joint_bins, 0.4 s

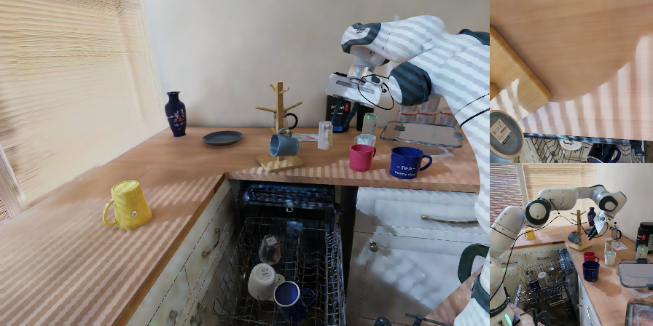R joints -14 42 -32 -56 45 69 61, 615 -221 170, -9 58 -81, -81 -52 -28, 32. Camera -60 605 478, 79 -46 -40, -53 -85 -7

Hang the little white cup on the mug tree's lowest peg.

141 118 121 117 97 148 77 105
